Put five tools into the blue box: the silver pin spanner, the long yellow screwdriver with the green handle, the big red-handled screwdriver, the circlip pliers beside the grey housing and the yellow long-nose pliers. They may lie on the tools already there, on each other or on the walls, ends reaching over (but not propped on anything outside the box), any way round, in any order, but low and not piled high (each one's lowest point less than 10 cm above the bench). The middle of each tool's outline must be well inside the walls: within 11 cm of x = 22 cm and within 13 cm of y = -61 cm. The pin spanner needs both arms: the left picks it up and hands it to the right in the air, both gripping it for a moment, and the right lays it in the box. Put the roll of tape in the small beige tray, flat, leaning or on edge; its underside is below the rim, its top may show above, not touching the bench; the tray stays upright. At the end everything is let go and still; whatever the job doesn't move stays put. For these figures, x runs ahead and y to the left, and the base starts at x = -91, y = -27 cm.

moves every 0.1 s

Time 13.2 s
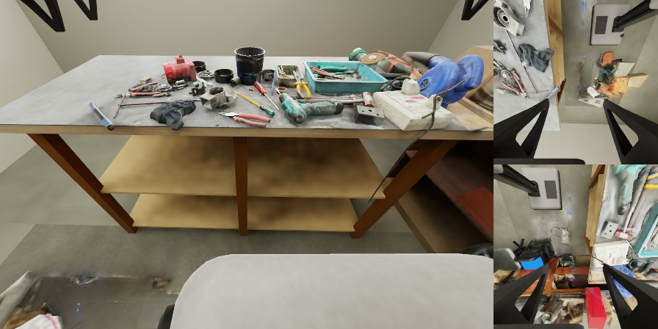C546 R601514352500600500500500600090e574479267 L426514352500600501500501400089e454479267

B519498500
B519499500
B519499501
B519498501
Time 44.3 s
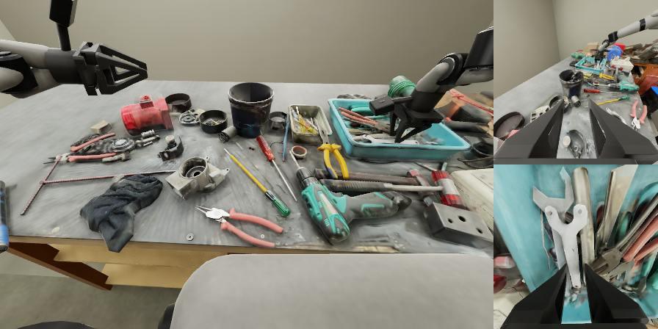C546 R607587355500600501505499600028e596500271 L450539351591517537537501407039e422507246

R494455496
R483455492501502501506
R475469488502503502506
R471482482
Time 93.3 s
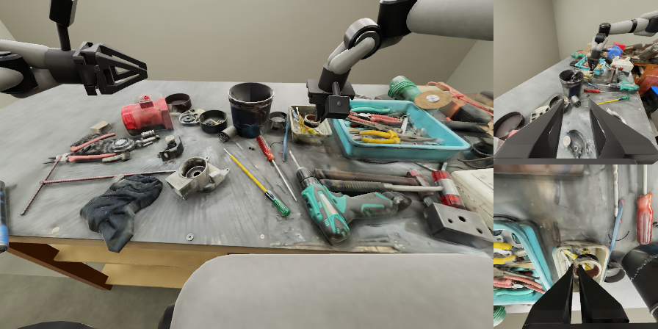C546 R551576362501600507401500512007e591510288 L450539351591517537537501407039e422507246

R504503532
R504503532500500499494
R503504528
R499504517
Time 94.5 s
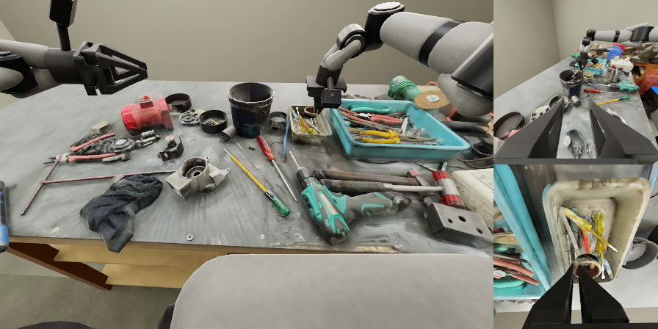C546 R556582381501600507401501513007e576522304 L450539351591517537537501407039e422507246

R499505506
R498504504
R496503501
R497500500
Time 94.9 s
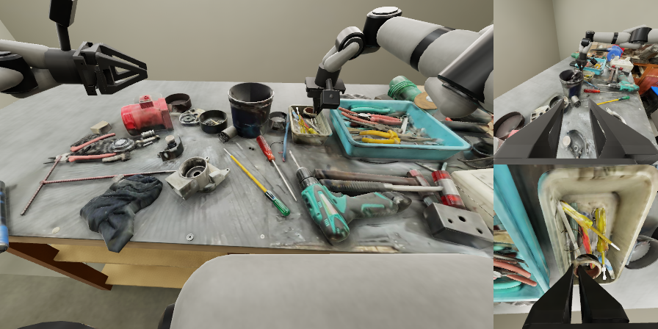C546 R556583382501600507401500513007e574524305 L450539351591517537537501407039e422507246

R499500500
R499499501
hold
R498499500
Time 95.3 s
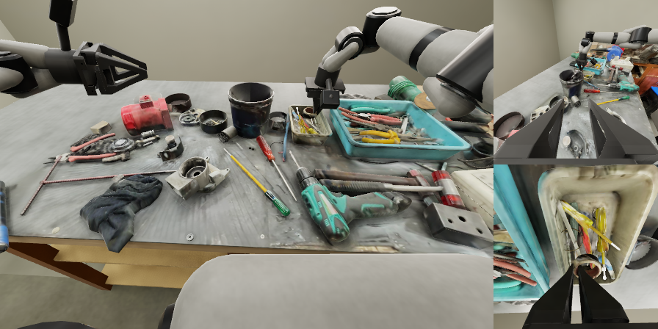C546 R556583382502600507401501512007e574524305 L450539351591517537537501407039e422507246

hold
hold
R498498501
R499498501
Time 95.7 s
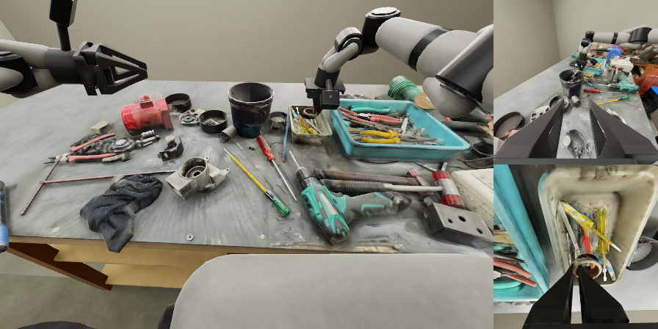C546 R556583382502600506401501512007e574524305 L450539351591517537537501407039e422507246

hold
hold
hold
R499502500
R499505500
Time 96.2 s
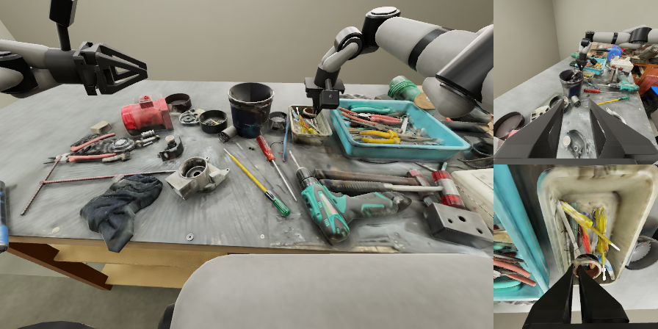C546 R555583382502600507401501512007e574524305 L450539351591517537537501407039e422507246

R499507501500501500494
R501508500
R501508500
R501507500
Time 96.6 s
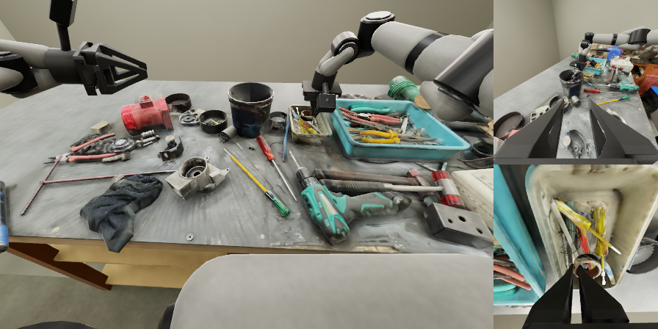C546 R555586383502600507401502512007e574526305 L450539351591517537537501407039e422507246

R501509500
R499509500
R500509500500501501494
R499505501
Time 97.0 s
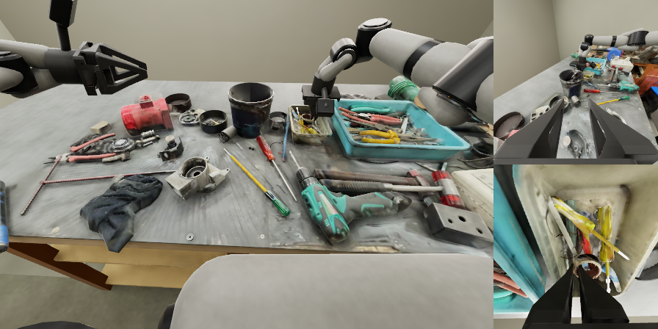C546 R555589383502600507401501513007e575527305 L450539351591517537537501407039e422507246

R498506501
R500500500
R500500500
hold
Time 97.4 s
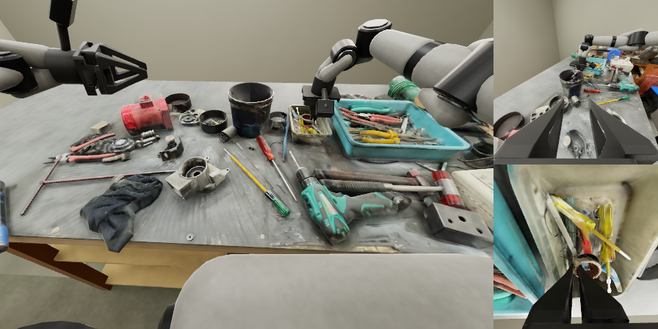C546 R556590383502600507401501514007e576528305 L450539351591517537537501407039e422507246

hold
R500500499500499500516
R499500499500499500516
R500501499500500500513
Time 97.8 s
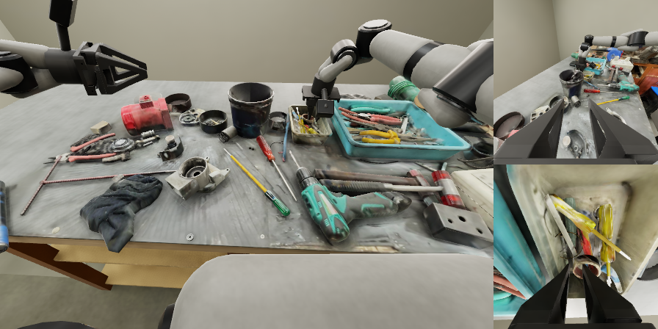C546 R555590383502600507401501513021e576528306 L450539351591517537537501407039e422507246

hold
hold
hold
hold
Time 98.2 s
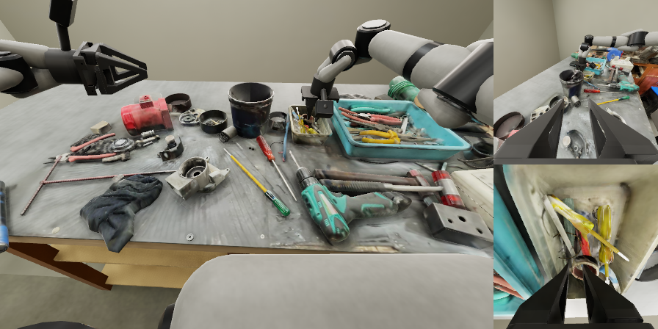C546 R555590383502600507401501513022e576528305 L450539351591517537537501407039e422507246

hold
hold
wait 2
R499477498500498500500
R498455496500497500500
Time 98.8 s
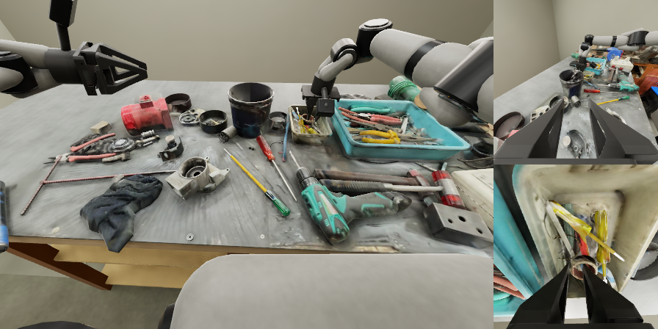C546 R555587382501600506401500512022e576526305 L450539351591517537537501407039e422507246

R493449486501493498500
R482454476501489499500
R479471471500489500500e509469480
R485483471501492500500
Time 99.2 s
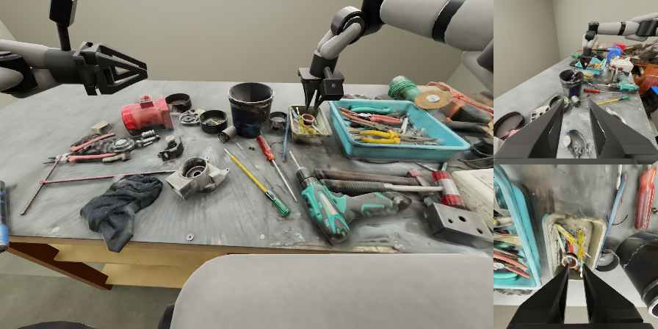C546 R547573371500600505400500498022e576513299 L450539351591517537537501407039e422507246

R490489473501494499500
R488492471500493500506
R486494471500493500506
R484495471500493500500
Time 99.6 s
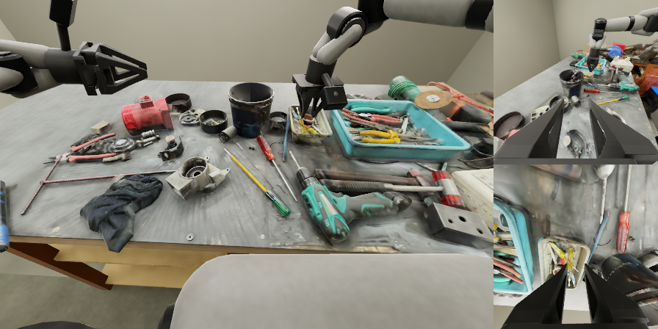C546 R541572359500600504401501487027e583507292 L450539351591517537537501407039e422507246

R485495471501494500500
R485495471501494500500
R486494472500493499500
R485495472500493499500
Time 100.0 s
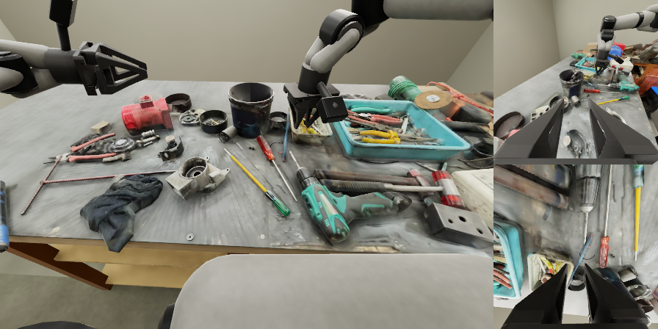C546 R535572346500600503403501478027e586503286 L450539351591517537537501407039e422507246

R483496471501493500500
R484496471500493500500
R486498472500493499506
R485500471500492499506
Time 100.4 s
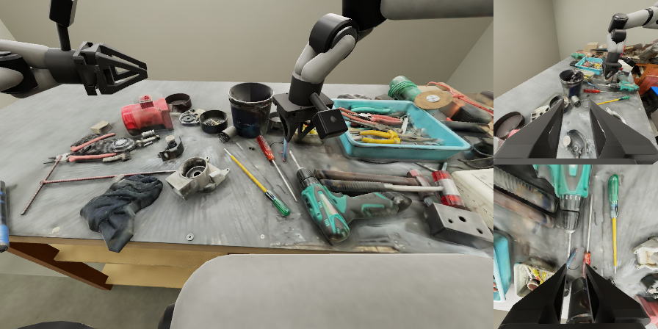C546 R528572333500600502405500467031e587500282 L450539351591517537537501407039e422507246

R484501470500492499500e504497495
R484503472501491499500e504499497
R486505474501490499500
R487506477500491499500
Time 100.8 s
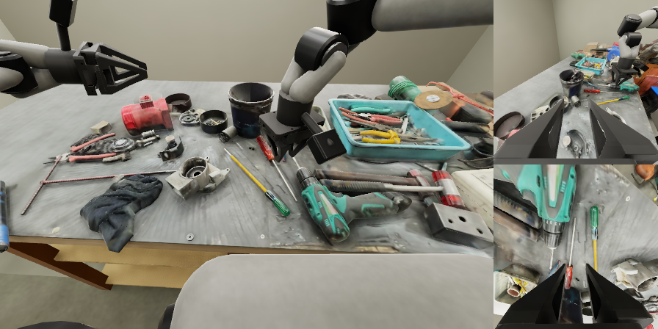C546 R521575321500600501410501455033e588499281 L450539351591517537537501407039e422507246

R491503485500494500500
R493504489501494500500
R493506490501494499500
R493506490500494499500
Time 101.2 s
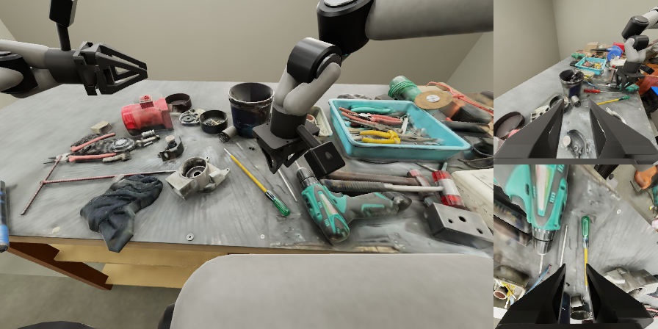C546 R518577316500600501414501449033e588500282 L450539351591517537537501407039e422507246

R494505492500495500500
R495505493500495500500
R496504495501496499500
R496503495501497499500
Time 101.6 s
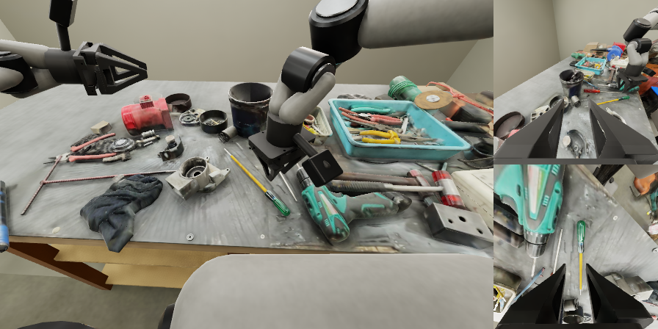C546 R517579313500600501417501445033e588501283 L450539351591517537537501407039e422507246

R496503494500497499500
R497503495500496499500
R497502497501497500500
R498501498
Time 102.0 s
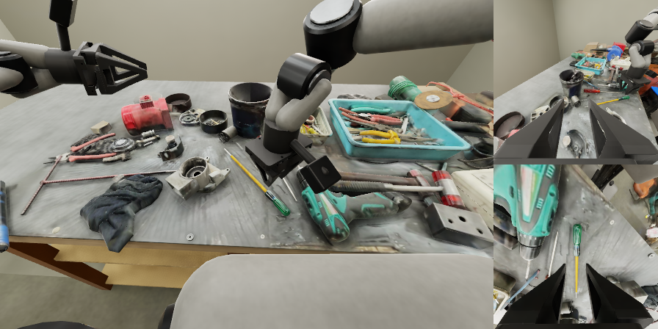C546 R515580310501600500419501442033e587501283 L450539351591517537537501407039e422507246

hold
R500499502
R499499502
R499499502
hold
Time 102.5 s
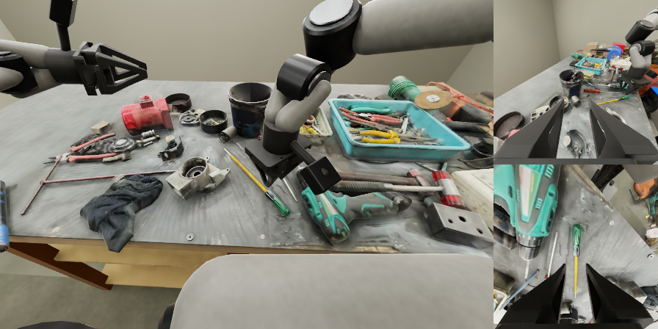C546 R515580310501600501419501442033e587501284 L450539351591517537537501407039e422507246

hold
R500512500500500500506
R500524500500501500506
R499530496
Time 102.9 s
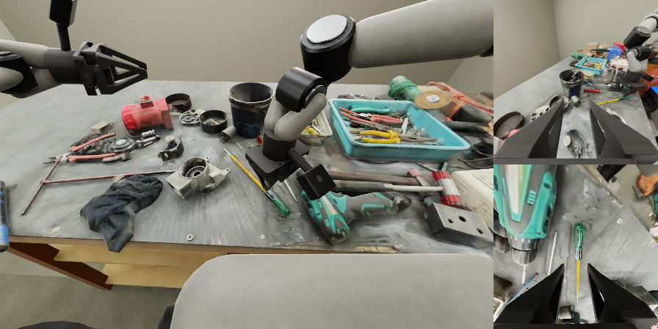C546 R516586312501600502418502443038e588504285 L450539351591517537537501407039e422507246

R499528495
R499520497
R499514497
R499506498
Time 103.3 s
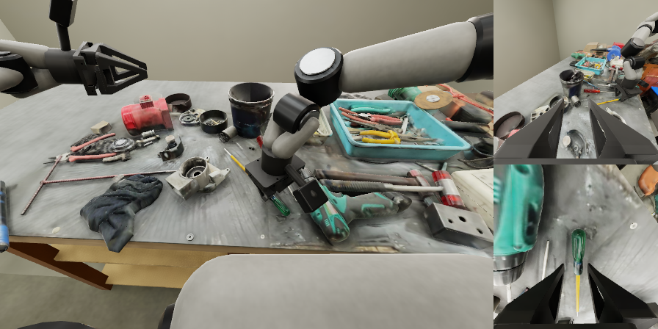C546 R515594311501600501418501443038e588509288 L450539351591517537537501407039e422507246

R499502497
R500500498500499500462
R500499498500500500462
R500499498499500499478
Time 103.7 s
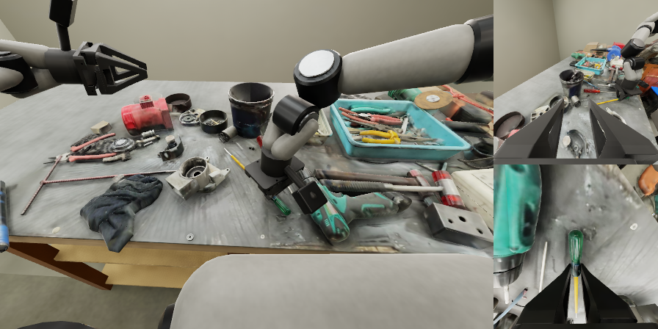C546 R515594311500600501418501443016e588509289 L450539351591517537537501407039e422507246

R500499498499500499486
R500500499500500500486
R502500500500500499486
R502490500
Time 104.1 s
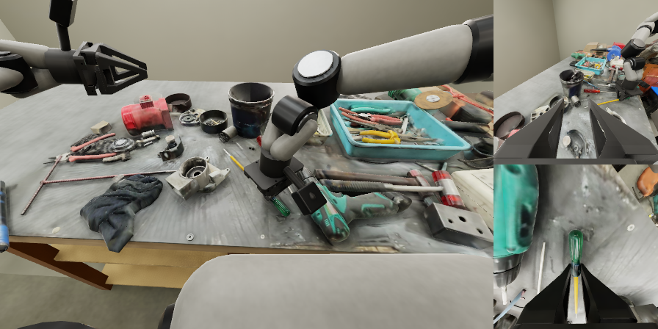C546 R515594310501600500418501442016e587508288 L450539351591517537537501407039e422507246

R501482501
R500464503
R500450505
R499463507503501501490
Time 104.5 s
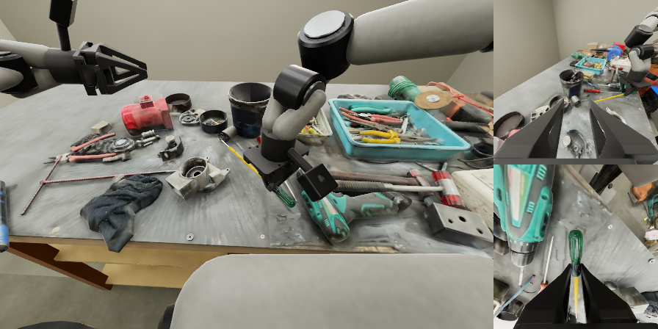C546 R515581309501600500419501442016e587502285 L450539351591517537537501407039e422507246

R500486506
R502499501
R501499501
R501499502
R501499502
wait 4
R511481496506503504490
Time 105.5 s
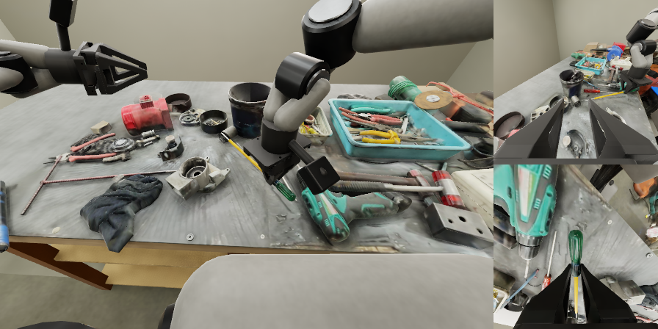C546 R516579310500600501418501443016e588500281 L450539351591517537538501407039e422507246

R521463492512505508490
R526459497514511508490
R528466507512516506490
R527477511507518504490
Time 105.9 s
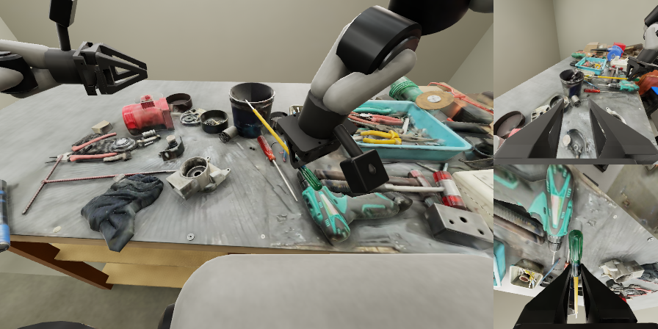C546 R527566310493598519410502457016e599495262 L450539351591517537537501407039e422507246

R525486512504519503490
R522492515502520501490
R521495517500520501490
R521497519500520501490
